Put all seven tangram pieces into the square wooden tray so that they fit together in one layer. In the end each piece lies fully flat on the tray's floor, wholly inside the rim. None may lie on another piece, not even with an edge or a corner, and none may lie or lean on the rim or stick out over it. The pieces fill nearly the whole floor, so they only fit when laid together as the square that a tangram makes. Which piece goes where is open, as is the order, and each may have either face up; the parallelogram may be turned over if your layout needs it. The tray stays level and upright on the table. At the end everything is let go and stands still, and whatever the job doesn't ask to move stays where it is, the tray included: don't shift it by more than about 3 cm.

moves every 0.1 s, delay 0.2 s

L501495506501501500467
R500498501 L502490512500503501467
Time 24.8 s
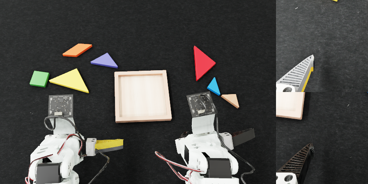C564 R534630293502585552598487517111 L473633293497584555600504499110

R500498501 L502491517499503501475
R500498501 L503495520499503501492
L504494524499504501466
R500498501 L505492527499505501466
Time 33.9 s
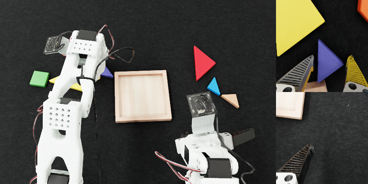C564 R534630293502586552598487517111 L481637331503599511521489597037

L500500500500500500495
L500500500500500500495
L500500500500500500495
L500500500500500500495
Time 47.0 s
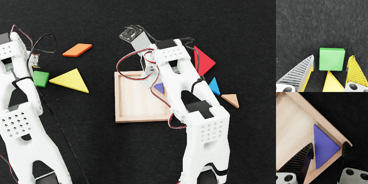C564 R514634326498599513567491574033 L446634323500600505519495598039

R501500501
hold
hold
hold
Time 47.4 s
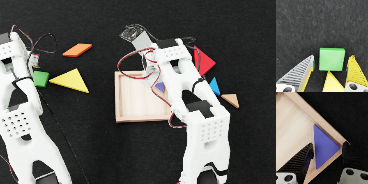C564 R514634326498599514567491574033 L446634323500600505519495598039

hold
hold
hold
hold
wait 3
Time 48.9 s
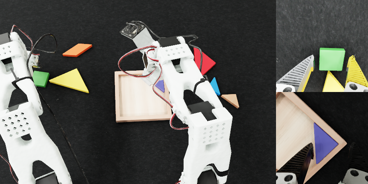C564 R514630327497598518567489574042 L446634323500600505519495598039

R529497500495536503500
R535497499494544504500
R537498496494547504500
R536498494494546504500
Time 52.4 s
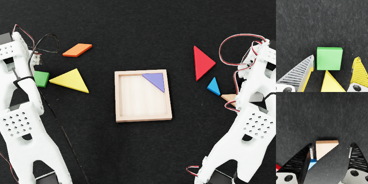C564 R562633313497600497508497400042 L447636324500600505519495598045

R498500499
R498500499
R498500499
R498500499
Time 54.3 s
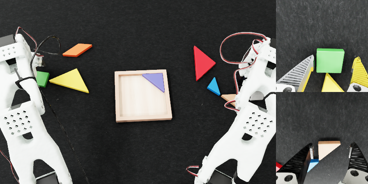C564 R562633313496600495508495400042 L447637324500600505519495598045

R502499502 L500500500
R502499502
R501499502
hold
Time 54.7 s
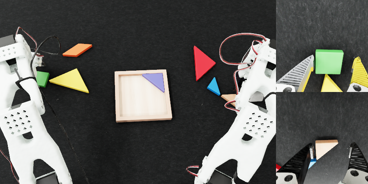C564 R562633312495600494508494401042 L447637324500600505519495598045

hold
hold
hold
L500500500500500500495
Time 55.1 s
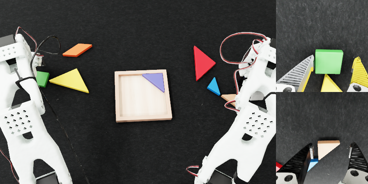C564 R562633313496600495508495400042 L447637324500600505519495598045

L500500500500500500495
L500500500500500500495
L500500500500500500495
L500500500500500500495
L500500500500500500495
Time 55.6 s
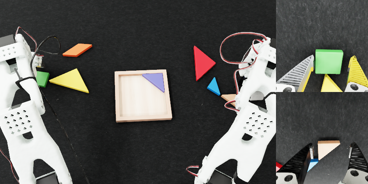C564 R562633313496600495508495400042 L447637324500600505519495598040

L500500500500500500495
L500500500500500500495
L500500500500500500495
L500500500500500500495
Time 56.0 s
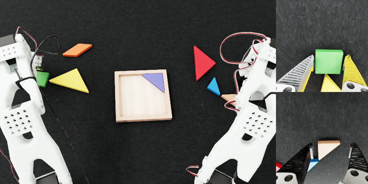C564 R562633313496600495508495400042 L447637324500600505519495598034

L500500500500500500495
L500500500500500500495
L500495500501500500508
L500491501502500501500
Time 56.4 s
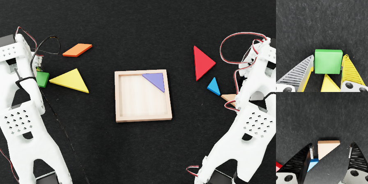C564 R562633313496600495508495400042 L447637324500600505519495598032

L500486501503500501500
L500483501503500501500
L500489500
L500496501
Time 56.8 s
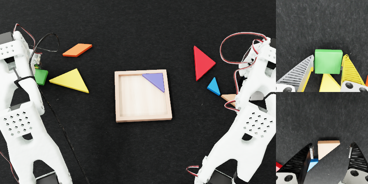C564 R562633313496600495508495400042 L447634324499600507519494598032

hold
hold
hold
hold
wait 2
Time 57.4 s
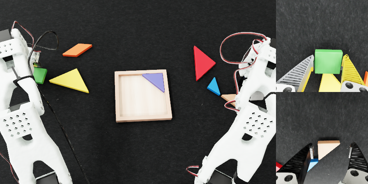C564 R562633313496600495508495400042 L447632324499600507519493598032

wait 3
L516497504500504500500
L531494508499508499500
L552492510499514499500
L563492509500516500500
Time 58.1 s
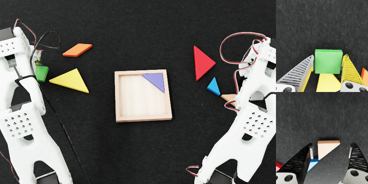C564 R562633313496600495508495400042 L450631325499600508521492597032

L569495501499518500500
L567497496499518500500
L566502488499517500500
L565506484500517500500
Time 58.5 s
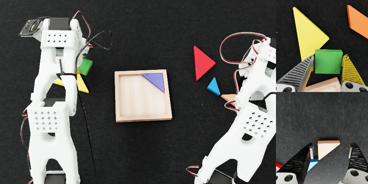C564 R562633313496600495508495400042 L476628328502600508542492590032

L559507478500517499500
L553505475501516499500
L539510476499512500500
L528516481497508501500
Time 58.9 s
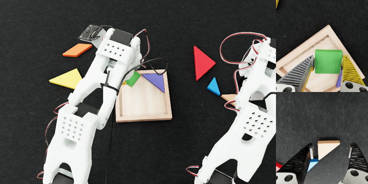C564 R562633313496600495508495400042 L504630320504600507564492576032

L512511490497504501500
L503504497
hold
hold
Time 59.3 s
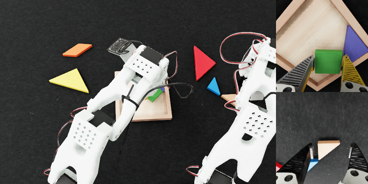C564 R562633313496600495508495400042 L511633315504600504570494572032

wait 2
L500501502501500500500
L499501503
L499506502500499500500
L499509502499499501500
L501507500499500501500
L503502500501501499500
L505501499
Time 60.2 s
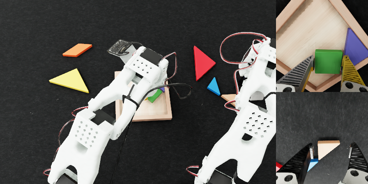C564 R562633313496600495508495400042 L511635316504600504569495572032

L504502499
L502502498
L501501498
hold
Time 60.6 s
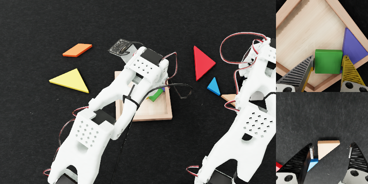C564 R562633313496600495508495400042 L512635317505600506569492572032

hold
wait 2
L500500500500500500514
L500499501500500500508
L499497500500500500505
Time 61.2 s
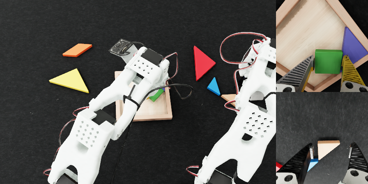C564 R562633313496600495508495400042 L512635316505600506570492571035

L498493498
L498487499501500499500
L497483500502499499500
L490487512507506497500
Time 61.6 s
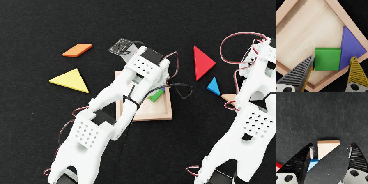C564 R562633313496600495508495400042 L512633317506600507569491571041

L484490523513514496500
L469492536520521498490
L459491542526526503490
L448497541528525510483
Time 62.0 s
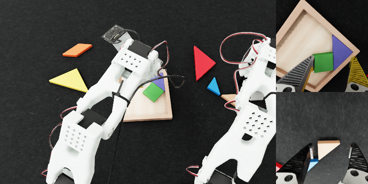C564 R562633313496600495508495400042 L506628325512596523581477553039

L444503537529522516488
L441511530526518521482
L441513525524515525488
L452517511511510521492
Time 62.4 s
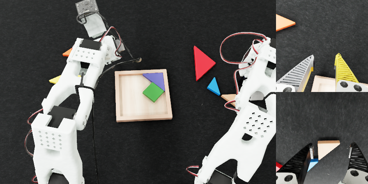C564 R562633313496600495508495400042 L487627341509583555597479516022

L462520498499506517500
L481511497498504509500
L494502499
hold
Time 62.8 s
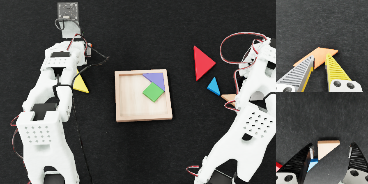C564 R562633313496600495508495400042 L469632345496575566600505500012

hold
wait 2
L501497507500500500500
L503492514501499499500
L503493524503499498500
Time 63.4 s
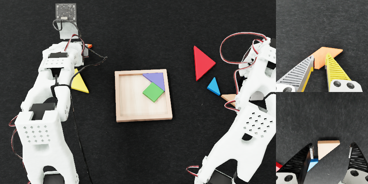C564 R562633313496600495508495400042 L469631346496575566600505500012

L504496530503500499500
L504506520
L504511510
L503514502
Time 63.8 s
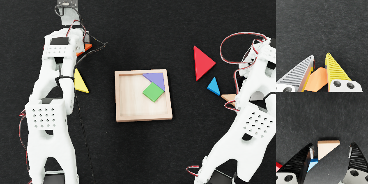C564 R562633313496600495508495400042 L470630354497573568600505499012

L502510501
L500506498498499499500
L499507494494498499500
L498502491492499499500
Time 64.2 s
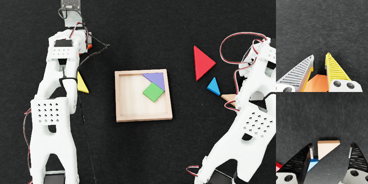C564 R562633313496600495508495400042 L470634356497573569600505499012

L497499489491499500500
L497498487490500500500
L496499484488500500500
L494500483487499500500
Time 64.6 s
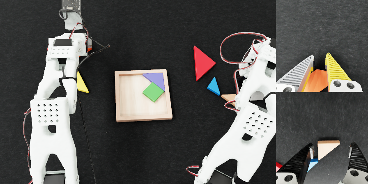C564 R562633313496600495508495400042 L470636352497580560600504499012

L494500483487499500500
L494499484488499500500
L495498485488500500500
L496498492494500500500
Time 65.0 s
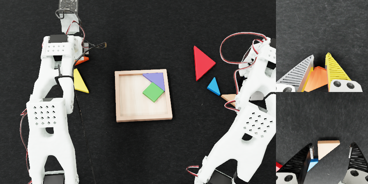C564 R562633313496600495508495400042 L469637343497591541600503499012

L498497499
L500499502
L501499503502500500500
L501493506505500500500
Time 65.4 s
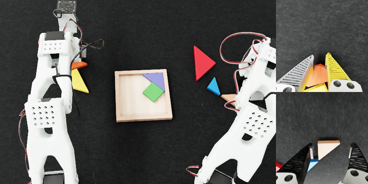C564 R562633313496600495508495400042 L468636341497593536600503499012

L501488505505499500500
L501488504503499500500
L500490502502499500500
L498492499507500501500
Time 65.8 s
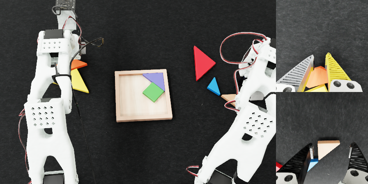C564 R562633313496600495508495400042 L468634343497592540600504499012

L495494495511501502500
L495497487510500502500
L496499481510500502500
L495504479513501504500
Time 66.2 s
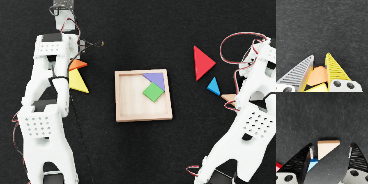C564 R562633313496600495508495400042 L467630341496586552600506499012

L493509479515501505500
L496508486508500502500
L499504494
hold
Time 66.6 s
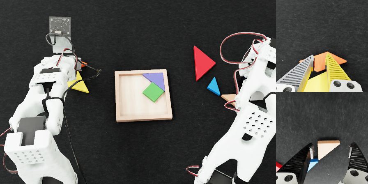C564 R562633313496600495508495400042 L466632335493575565599511499012

hold
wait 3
L502496498495492492500
L504492496491483484500
L505490497487473478500
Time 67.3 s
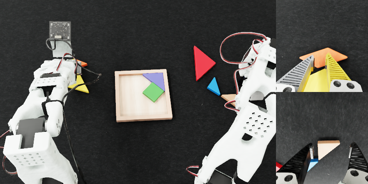C564 R562633313496600495508495400041 L466632334493576564600509501012

L505493497483465475500
L505496497482461477500
L505499496481460480500
L504499496481459484500
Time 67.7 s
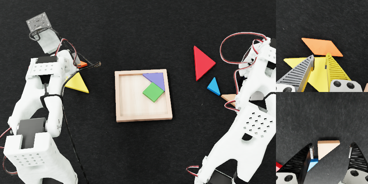C564 R562633313496600495508495400041 L466630331496590544588482545012

L503501495481458487500
L503502495483460491500
L503501495485462495500
L503505499491471497500
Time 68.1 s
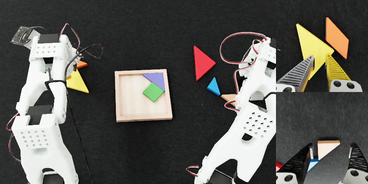C564 R562633313496600495508495400041 L467631327500599516539485591012

L503509503498480499500
L502507501499490500500
L500502500
hold
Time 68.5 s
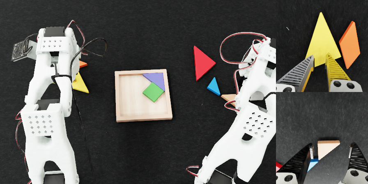C564 R562633313496600495508495400041 L468633326501600505502495600012

hold
hold
hold
hold
hold
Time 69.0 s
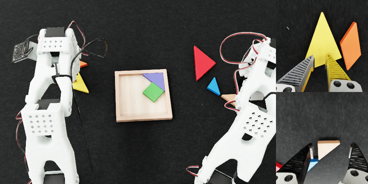C564 R562633313496600495508495400041 L468634326501600504501496600012

hold
hold
L491495500
L481489500499501500500
L469492501501501501500
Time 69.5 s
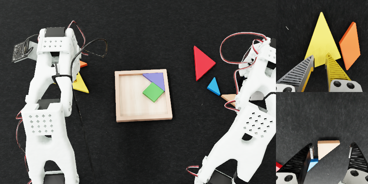C564 R562633313496600495508495400041 L468633326501600505500495600012

L462497503504501501500
L469508499501500501500
L479515497499500500500
L491515497
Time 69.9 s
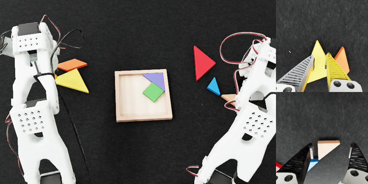C564 R562633313496600495508495400041 L456631327500600507500493600012

L497513496
L503508498
L505504499498501499500
L508501500
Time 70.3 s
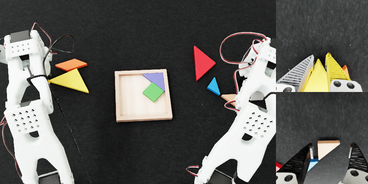C564 R562633313496600495508495400041 L453636326500600505500495600012

L512500501
L513500499
L513500499
L513500499
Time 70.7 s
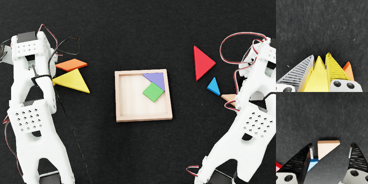C564 R562633313496600495508495400041 L456637326501600504501496600012

L513500499
L507500500
L502500499
L498500499
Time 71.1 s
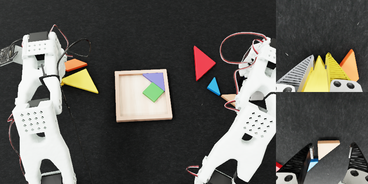C564 R562633313496600495508495400041 L460637326501600504501496600012

L497500498
L495494498
L494489498
L495488500
